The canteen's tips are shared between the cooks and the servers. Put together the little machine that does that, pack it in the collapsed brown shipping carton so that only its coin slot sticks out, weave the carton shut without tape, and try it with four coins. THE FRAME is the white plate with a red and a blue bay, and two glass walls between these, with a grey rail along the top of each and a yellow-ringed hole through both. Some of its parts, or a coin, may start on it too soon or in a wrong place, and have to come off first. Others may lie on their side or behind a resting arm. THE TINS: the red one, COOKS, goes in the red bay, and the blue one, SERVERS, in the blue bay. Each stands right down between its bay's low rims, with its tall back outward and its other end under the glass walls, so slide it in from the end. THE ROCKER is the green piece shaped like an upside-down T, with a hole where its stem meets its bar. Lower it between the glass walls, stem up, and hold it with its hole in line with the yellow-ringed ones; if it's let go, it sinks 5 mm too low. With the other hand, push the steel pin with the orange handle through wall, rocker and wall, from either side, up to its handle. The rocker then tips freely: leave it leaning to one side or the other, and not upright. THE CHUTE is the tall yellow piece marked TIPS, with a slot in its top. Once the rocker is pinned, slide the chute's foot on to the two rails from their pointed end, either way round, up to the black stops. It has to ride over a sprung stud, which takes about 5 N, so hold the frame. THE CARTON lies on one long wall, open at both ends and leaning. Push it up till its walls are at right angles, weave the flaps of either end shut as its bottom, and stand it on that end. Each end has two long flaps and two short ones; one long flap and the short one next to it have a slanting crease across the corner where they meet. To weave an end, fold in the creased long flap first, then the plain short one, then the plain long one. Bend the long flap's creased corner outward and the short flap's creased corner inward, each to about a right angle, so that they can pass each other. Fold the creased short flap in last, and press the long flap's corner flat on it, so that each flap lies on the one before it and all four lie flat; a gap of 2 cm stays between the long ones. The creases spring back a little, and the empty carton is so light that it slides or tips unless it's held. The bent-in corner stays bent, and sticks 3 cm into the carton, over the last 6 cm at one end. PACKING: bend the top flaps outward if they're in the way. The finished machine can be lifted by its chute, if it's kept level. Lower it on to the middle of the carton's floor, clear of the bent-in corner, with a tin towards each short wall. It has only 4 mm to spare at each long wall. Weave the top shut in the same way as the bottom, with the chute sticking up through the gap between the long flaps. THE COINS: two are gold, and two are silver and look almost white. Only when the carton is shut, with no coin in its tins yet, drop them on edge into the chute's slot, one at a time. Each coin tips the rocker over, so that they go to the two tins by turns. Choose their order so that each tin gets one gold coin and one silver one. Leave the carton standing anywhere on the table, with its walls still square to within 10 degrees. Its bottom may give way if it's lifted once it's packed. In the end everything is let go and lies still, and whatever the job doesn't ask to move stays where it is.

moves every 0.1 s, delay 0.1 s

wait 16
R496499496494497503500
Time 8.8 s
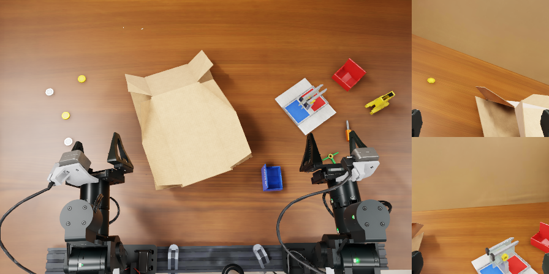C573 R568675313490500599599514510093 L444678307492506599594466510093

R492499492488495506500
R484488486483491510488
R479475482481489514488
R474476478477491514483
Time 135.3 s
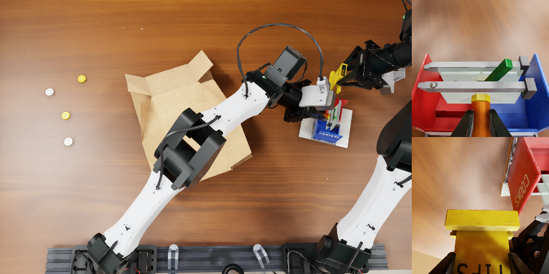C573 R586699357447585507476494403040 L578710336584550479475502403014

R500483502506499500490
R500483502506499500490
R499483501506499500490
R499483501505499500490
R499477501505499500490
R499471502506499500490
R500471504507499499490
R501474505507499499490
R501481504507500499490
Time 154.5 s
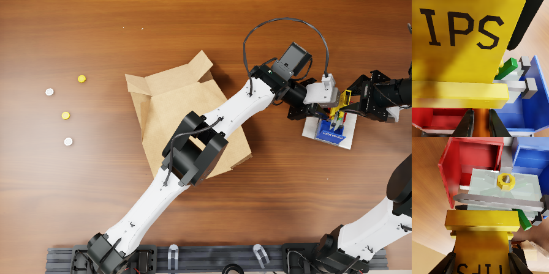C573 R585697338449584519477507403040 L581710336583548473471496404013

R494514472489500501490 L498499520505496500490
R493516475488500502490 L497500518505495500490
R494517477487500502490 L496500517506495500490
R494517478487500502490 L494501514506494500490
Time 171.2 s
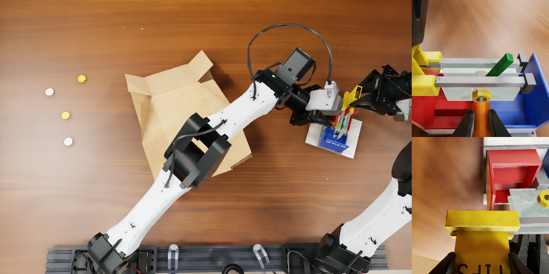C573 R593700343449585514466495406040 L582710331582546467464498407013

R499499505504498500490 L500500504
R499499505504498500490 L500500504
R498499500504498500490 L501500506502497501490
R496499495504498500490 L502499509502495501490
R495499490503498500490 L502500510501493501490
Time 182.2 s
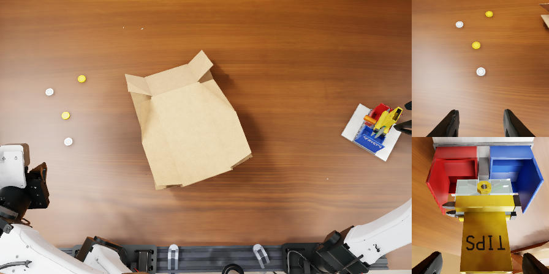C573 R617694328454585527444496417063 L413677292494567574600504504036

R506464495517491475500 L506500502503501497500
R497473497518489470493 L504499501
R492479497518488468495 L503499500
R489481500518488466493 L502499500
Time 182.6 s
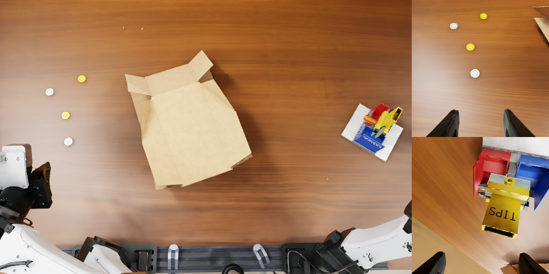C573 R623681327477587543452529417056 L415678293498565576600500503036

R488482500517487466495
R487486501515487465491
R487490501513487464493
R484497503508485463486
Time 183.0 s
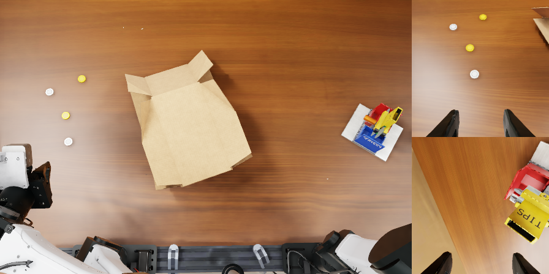C573 R620675330504578562480562424046 L415677293498565576600500503036

R483502505504485461489
R482510508497484460481
R483517508492484460486
R485527509484484461481
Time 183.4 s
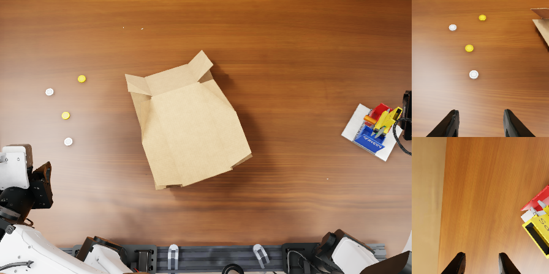C573 R612677334520568571519568429024 L415677293498565576600500503036

R486535508477484462488
R490533509471484467487
R494531509467485471493
R499523508465486477500
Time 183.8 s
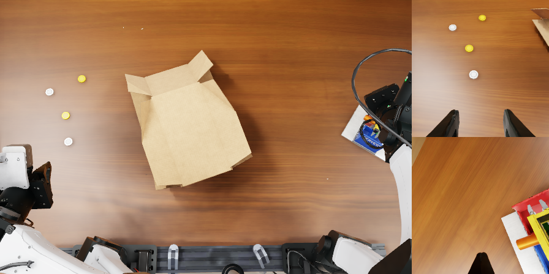C573 R604690337529577558552538424000 L415677293498565576600500503036

R501513512467486481500
R502513511466487485500
R500517511465487488500
R500519511467488489500
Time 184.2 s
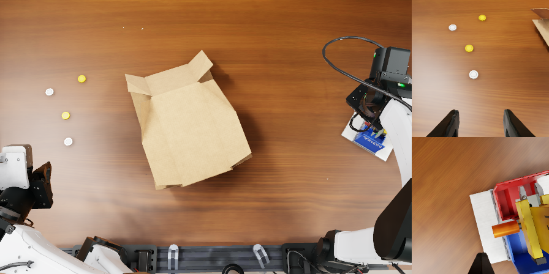C573 R602700336533590528565500424000 L415677293498565576600500503036

R500521511470488490500
R505525508480491492500
R510529506489493494500
R510517504496495495500
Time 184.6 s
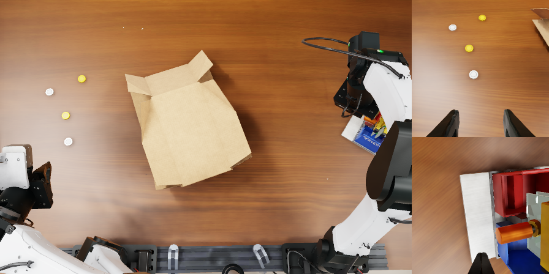C573 R601710336537593497572469438000 L415677293498565576600500503036

R506508501497497496500
R504503498497498497500
R503503498497498498500
R503503499498498498500
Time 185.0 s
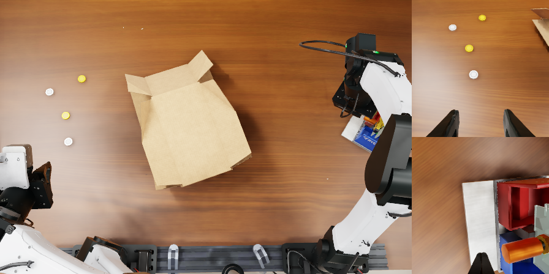C573 R602713337539592497573467441000 L415677293498565576600500503036

R502503499498498498500
R502503498498498498500
R502503498497498498500
R502503498498499498500
R502503499498499498500
R502503499498499498500
R502503499498498498500
R503503499498498498500
R506503497498499498500
R508503495497499498500
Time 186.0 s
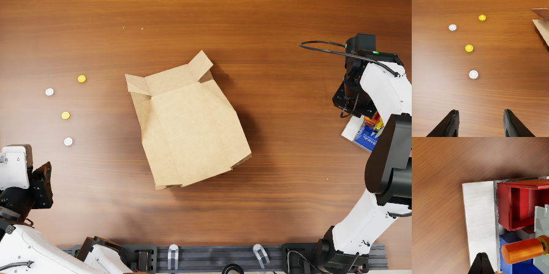C573 R602713337539592497573467441000 L415677293498565576600500503036

R508502495497499498500
R509502494
R510502493
R509501494
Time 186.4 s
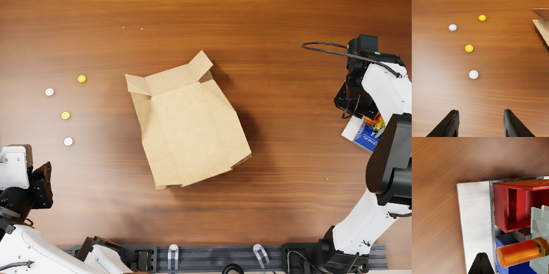C573 R603714337540592496573466441000 L415677293498565576600500503036

R510498495
R510497496
R510497496
R507496497
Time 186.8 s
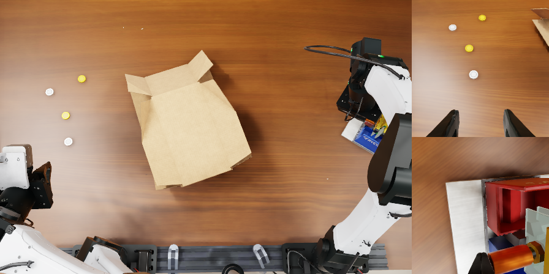C573 R606715335539592494573465442000 L415677293498565576600500503036

R505494499
R504494500
R504493500
R504493500
R504493500
R505493500
R505493500
R504494500
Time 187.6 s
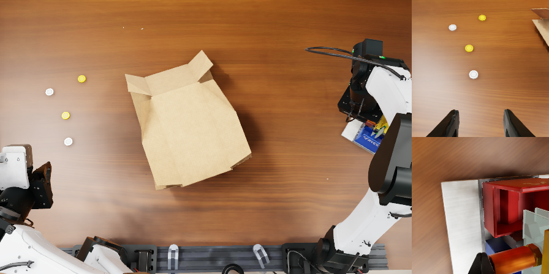C573 R606716334539592494574465443000 L415677293498565576600500503036

R504494500
R504494500
R504494500
R504494500
R504494500
R504494500
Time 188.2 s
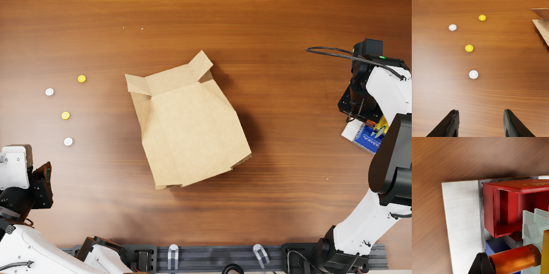C573 R606715334540592494574465443000 L415677293498565576600500503036

R503496499
R503497500
R502497500
R502498500
R492484512503500499500
R481471525505500499500
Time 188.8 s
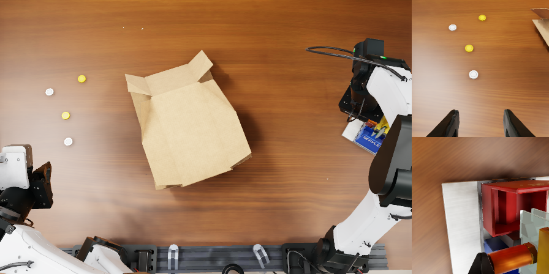C573 R607715334540591495574464443000 L415677293498565576600500503036

R470466529507501503514
R460472529509502507506
R454489505507505519505
R449498488507508529500
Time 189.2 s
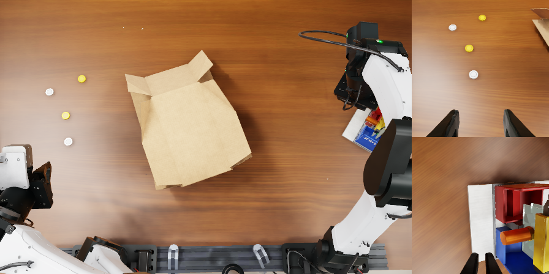C573 R600705340539592498575467442007 L415677293498565576600500503036

R443501478508509538509
R437502475509509543506
R434504476509508547510
R434505476508508549507
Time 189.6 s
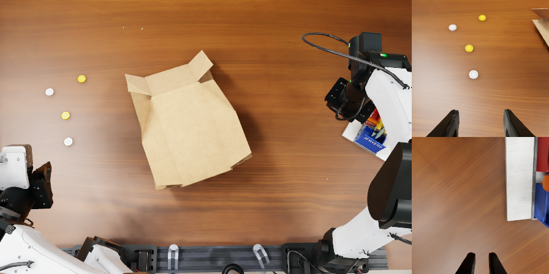C573 R585705332509599505576496436015 L415677293498565576600500503036

R432503476507507550510
R430501475507506551507
R429497475507504552510
R430494474507502553507
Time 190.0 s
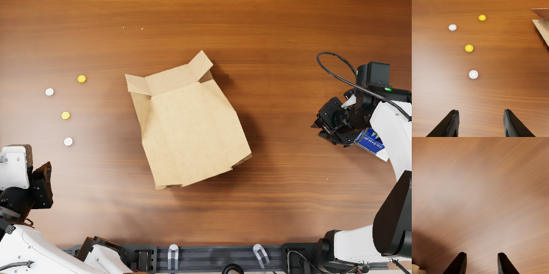C573 R569709323468594515565533432027 L415677293498565576600500503036

R431490473506499553507
R432487471505496553500
R438484474504494550500
R443482475503492546500
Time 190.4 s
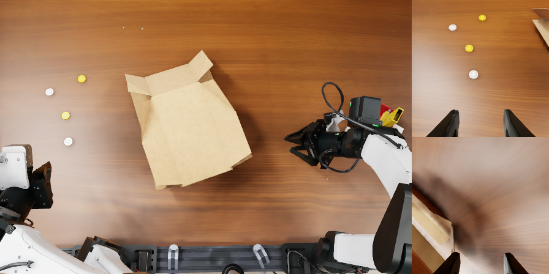C573 R552711315432570522544564436035 L415677293498565576600500503036

R447485484501493536500
R448492488497494528500
R462495488491496520500
R478497485484498515500
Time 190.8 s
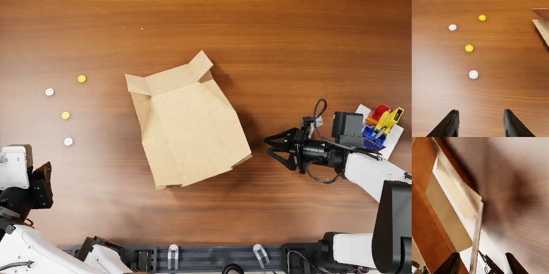C573 R538709314415545526528582450035 L415677293498565576600500503036

R488498488486498511500
R491497492491497508500
R491497492494497507500
R491497493495496507500
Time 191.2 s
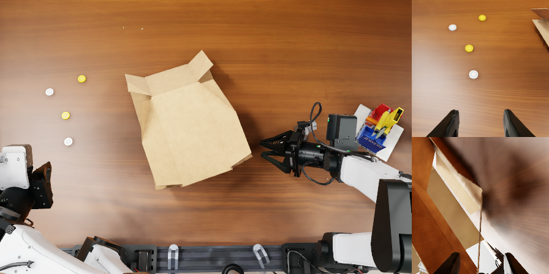C573 R536709312413543523523578442035 L415677293498565576600500503036

R491497493496496507500
R491497493496496507500
R491497493496496507500
R491497493496496507500
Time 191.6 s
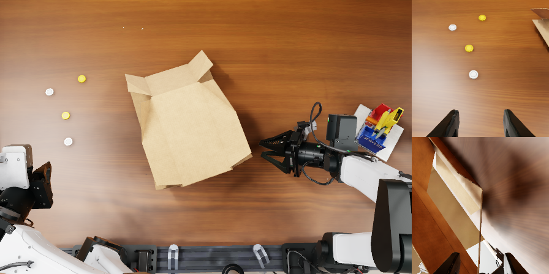C573 R536709312413543524523578442035 L415677293498565576600500503036

R491497493496496507500
R491497492495496507500
R491497492495496507500
R491497492496496507500
R482500494495496507500
R473503495494496506500
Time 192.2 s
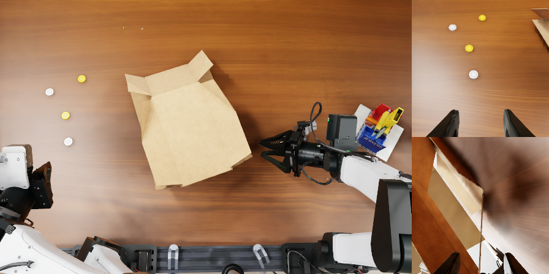C573 R535709313413542524523579443035 L415677293498565576600500503036

R476505493491497506500
R479510492488499505500
R480511494489499504500
R479511494489499503500
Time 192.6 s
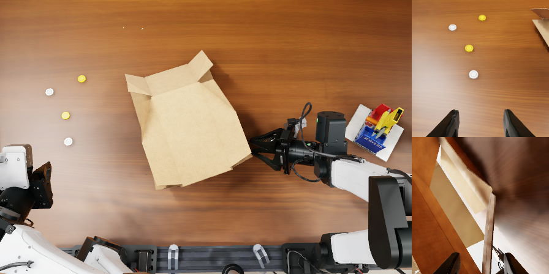C573 R529709314411539524521581446035 L415677293498565576600500503036

R485510493489499503500
R487510493490499503495
R488510493492498502495
R487510493492498502500
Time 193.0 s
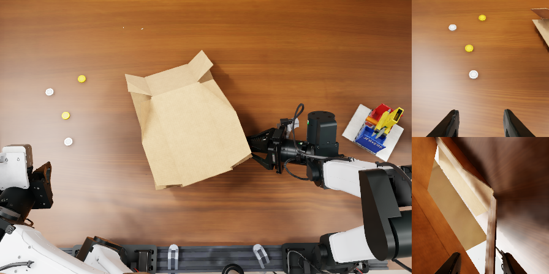C573 R525710314411539523520580443034 L415677293498565576600500503036

R487509493493498502500
R487510493493498502500
R487510493492497502500
R490510493492497502500
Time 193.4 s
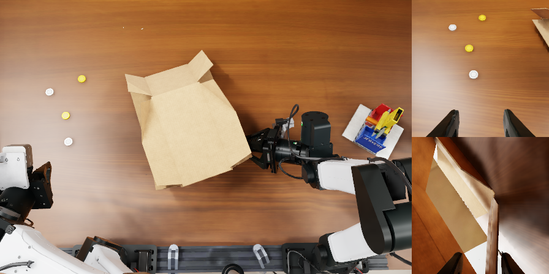C573 R522711315411539523520579443031 L415677293498565576600500503036

R492507493494497502500
R493504494495497502500
R494504494496497502500
R494504494496497502500
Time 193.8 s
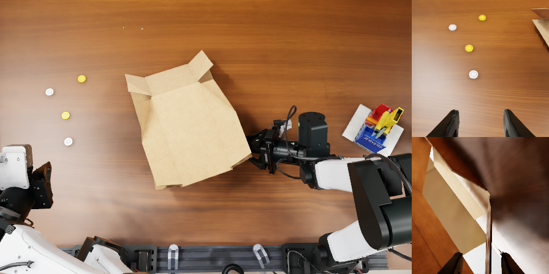C573 R521712314411540523520578441031 L415677293498565576600500503036

R494504493496497502500
R494505493495497502500
R494505492495497502500
R494505492495497502500
